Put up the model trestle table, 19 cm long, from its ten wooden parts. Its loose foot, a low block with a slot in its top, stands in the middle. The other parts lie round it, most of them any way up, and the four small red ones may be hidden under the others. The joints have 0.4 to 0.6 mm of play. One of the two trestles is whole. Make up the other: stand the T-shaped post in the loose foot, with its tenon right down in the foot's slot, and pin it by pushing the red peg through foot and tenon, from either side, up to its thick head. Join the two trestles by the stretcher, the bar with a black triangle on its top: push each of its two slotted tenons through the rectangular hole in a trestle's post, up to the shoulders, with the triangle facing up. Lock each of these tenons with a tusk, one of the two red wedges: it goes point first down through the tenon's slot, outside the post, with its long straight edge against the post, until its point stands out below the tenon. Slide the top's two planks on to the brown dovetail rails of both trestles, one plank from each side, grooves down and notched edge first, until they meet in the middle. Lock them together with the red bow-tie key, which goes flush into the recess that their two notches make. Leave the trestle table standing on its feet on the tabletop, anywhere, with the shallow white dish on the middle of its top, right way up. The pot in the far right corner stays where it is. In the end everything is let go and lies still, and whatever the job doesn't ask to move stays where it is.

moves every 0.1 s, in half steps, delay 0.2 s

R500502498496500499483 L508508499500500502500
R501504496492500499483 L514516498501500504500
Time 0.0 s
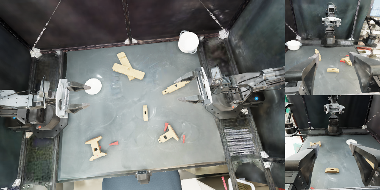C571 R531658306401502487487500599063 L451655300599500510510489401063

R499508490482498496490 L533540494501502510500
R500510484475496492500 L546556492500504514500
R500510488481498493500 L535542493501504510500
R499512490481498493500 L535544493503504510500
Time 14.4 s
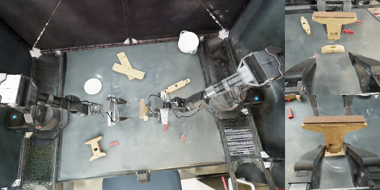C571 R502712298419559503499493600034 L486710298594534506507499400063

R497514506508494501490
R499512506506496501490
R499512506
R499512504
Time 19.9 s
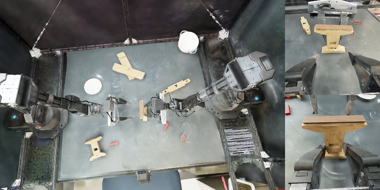C571 R500719299413550500495491599034 L486710298594534506507499400063

R514512504490498517490
R514512504492498513490
R512512504495498509490
R510512503
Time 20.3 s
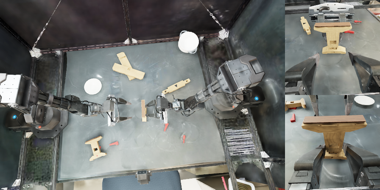C571 R500719299407537496495497600034 L486710298594534506507499400063

R510512503
R510514503
R510514501
R510512503
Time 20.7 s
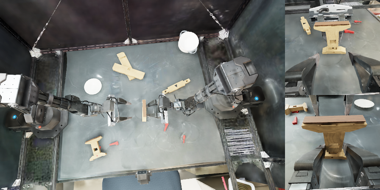C571 R501719299406533495494499600034 L486710298594534506507499400063

R510514503501502494490
R508514503501502494490
R510514503501500494490
R508512503
R510514503
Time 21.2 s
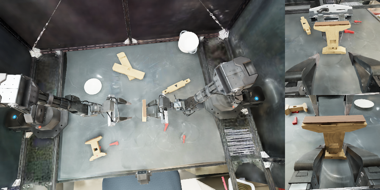C571 R501719299406533495494499600034 L486710298594534506507499400063

R510514503
R504502499501504496490
R501492494500506498490
R499488492506506489490
R497486490509506481490
R495486493512504471490
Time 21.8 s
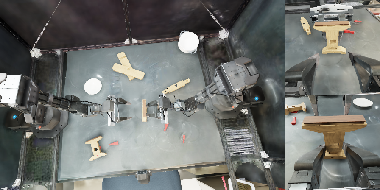C571 R501719299406535497496498600034 L486710298594534506507499400063

R491486495515502466490
R490486497512502469490
R490484497507502477490
R493482495502502488490
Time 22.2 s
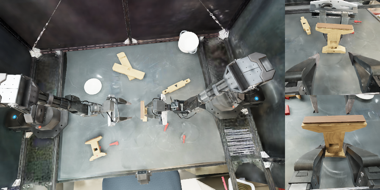C571 R501719299415552504497488599034 L486710298594534506507499400063

R493484495
R493484493
R493482493
R493484493
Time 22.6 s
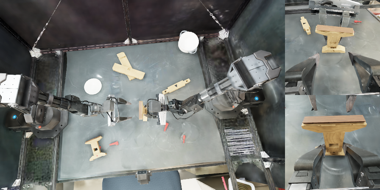C571 R501719299420560506497486599034 L486710298594534506507499400063

R493484491
R493486495
R494490497
R496494499
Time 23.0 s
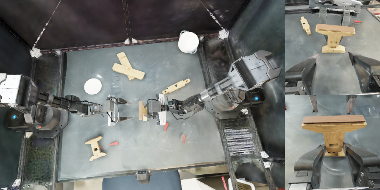C571 R501718299420559506497487599034 L486710298594534506507499400063

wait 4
R502500502
R504504503
R505506505
R509510505498502500490
R511512508
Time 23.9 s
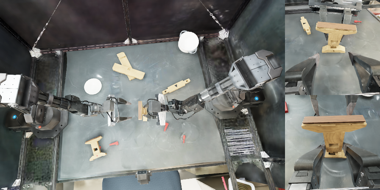C571 R500717298419558505497487599034 L486710298594534506507499400063

R511514506
R511514506
R509512507
R509512505
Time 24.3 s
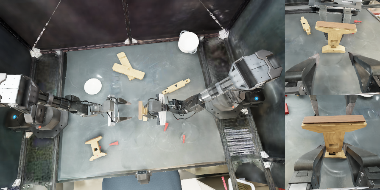C571 R500717298418557505498488599034 L486710298594534506507499400063

R509514505
R509514505
R508512503
R504510503
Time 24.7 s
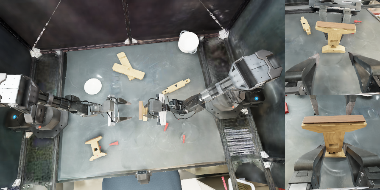C571 R501717298418558505498488599034 L486710298594534506507499400063

R504506503
hold
hold
hold
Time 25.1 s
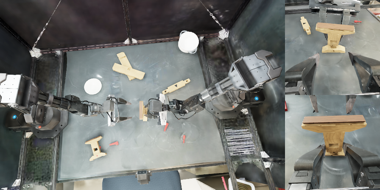C571 R502718299419558505498488599034 L486710298594534506507499400063

hold
R498502500
hold
R500506500
R498508500
R498508500
R498506500
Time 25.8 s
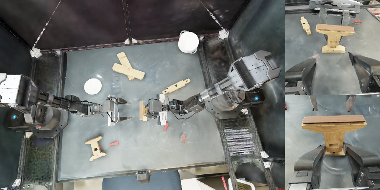C571 R502719299419559506498488599034 L486710298594534506507499400063

R497504495
R497506492
R495506489
R493504489
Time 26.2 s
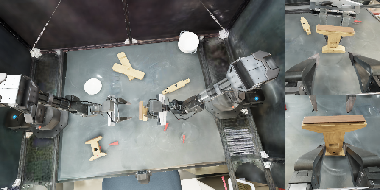C571 R501719299419558506498488599034 L486710298594534506507499400063

R494504487
R496506487
R497506490
R499504490
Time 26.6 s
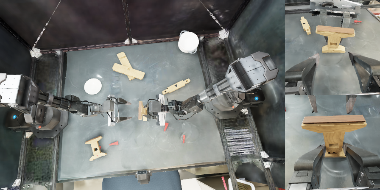C571 R500719299419558507499487599034 L486710298594534506507499400063

R500506488
R499506490
R499504490
R502506488
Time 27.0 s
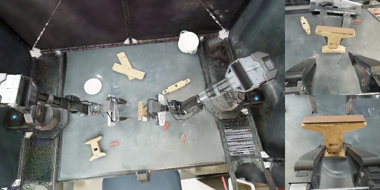C571 R500719299418557507499487599034 L486710298594534506507499400063

R500504488
R501506490
R501506490
R499504490
R501506490
R501506490
R503504494498498502490
R504502501497500508490
R508506499494500511490
R509506495494498517490
R509510495491498519490
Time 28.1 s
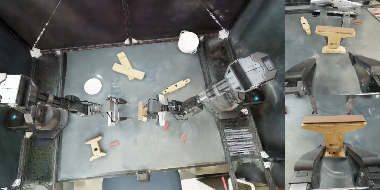C571 R500719298417555506500490599034 L486710298594534506507499400063

R511510493491496519490
R513514496494496517490
R514514500494496517490
R514514498494496511490
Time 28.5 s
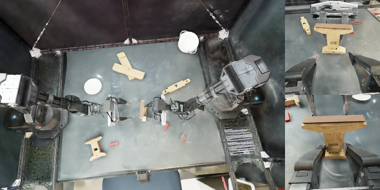C571 R500719299410543504502496600034 L486710298594534506507499400063

R512514500495498507490
R510516499
R510516497
R508514497
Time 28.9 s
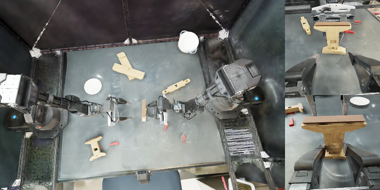C571 R501719299406534502502500600034 L486710298594534506507499400063

R508514499
R508514501
R508514501
R508516499501498494490
R508516497501498494490
R508514499
R510516499
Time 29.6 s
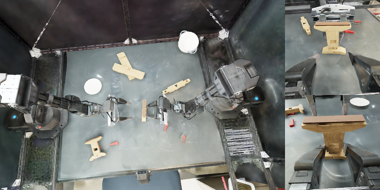C571 R501719299406533501501500600034 L486710298594534506507499400063

R508516499
R510516499
R508514499
R508514499
R510516499
R508514499
R505502497501502496490
R503490496500504498490
R501490494504504488490
R497486494509504481490
R491486493512504471490
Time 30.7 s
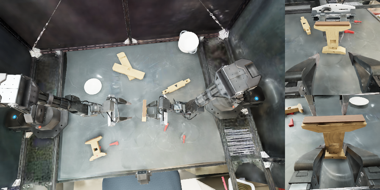C571 R501719299406535503503500600034 L486710298594534506507499400063

R489484494513502465490
R489486494510502469490
R489484492505502477490
R489484492499502490490
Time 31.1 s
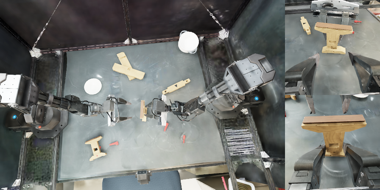C571 R501719299415552509504489599034 L486710298594534506507499400063

R491484491
R493484491
R491482493
R491484493
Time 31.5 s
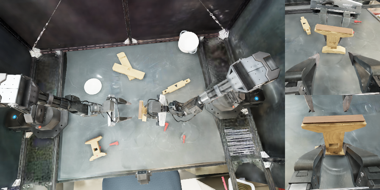C571 R501719299420559511504487599034 L486710298594534506507499400063

R491484493
R493486495
R495490495
R497494495
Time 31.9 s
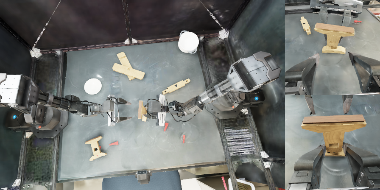C571 R501718299420559511504488599033 L486710298594534506507499400063

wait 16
R502502500
R502504502
R504506501
R508512501498502500490
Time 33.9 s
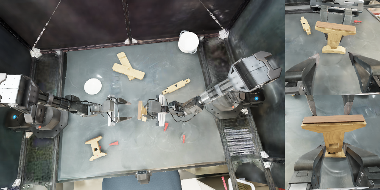C571 R500717298419558510503487599033 L486710298594534506507499400063

R510514501
R512518504
R512518504
R510518503
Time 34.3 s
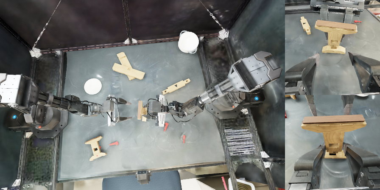C571 R500716298418556510504489599033 L486710298594534506507499400063

R510518503
R510518503
R510516503
R507514505
R504508503
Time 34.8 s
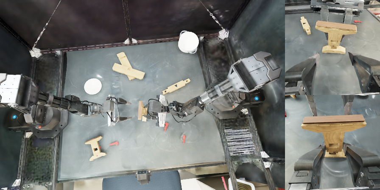C571 R500717298418557510504489599033 L486710298594534506507499400063

R502504500
hold
hold
hold
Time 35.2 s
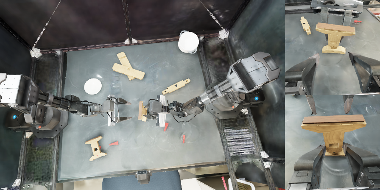C571 R501719298419558510504488599033 L486710298594534506507499400063

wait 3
R500502502
R500504502
R502508502
R499508504
R499506504
R500504502
R500508500
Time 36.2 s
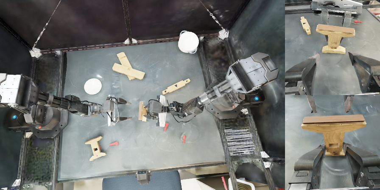C571 R501719298419557510504488599033 L486710298594534506507499400063

R496506497
R495506495
R493506493
R493506493
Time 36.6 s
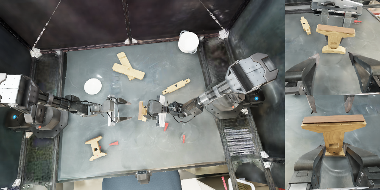C571 R500719298418557510504488599033 L486710298594534506507499400063

R495506491
R497506495
R497506494
R499506494
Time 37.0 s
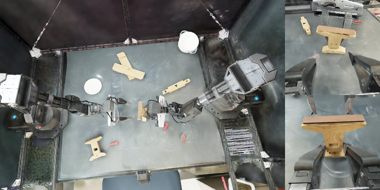C571 R500720298418557511505488599033 L486710298594534506507499400063

R499504492
R499504492
R499504494
R499506494
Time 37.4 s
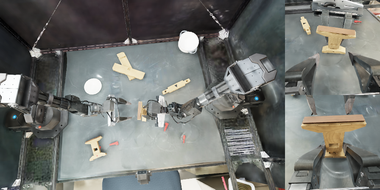C571 R499719298418557511505488599033 L486710298594534506507499400063

R499506494
R501504496498500502490
R504504499497500506490
R506504497494500511490
R508508497492498515490
R506506497491498519490
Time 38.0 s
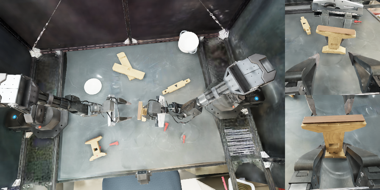C571 R500720298417555511506489599033 L486710298594534506507499400063

R508508499491498519490
R510508501493498519490
R512510504493498519490
R510508503494498515490
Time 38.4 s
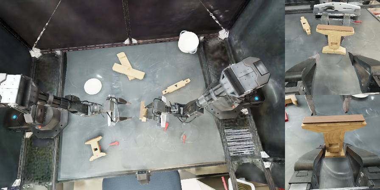C571 R500720298411545508507496600033 L486710298594534506507499400063

R506506503496498512490
R504502503499498506490
R503502505
R501500504
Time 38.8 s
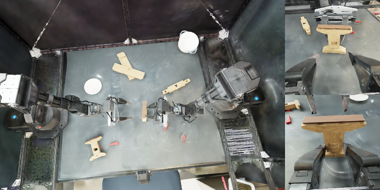C571 R501721298407537506506499600033 L486710298594534506507499400063

R499500506
R501500506
R501500506
hold
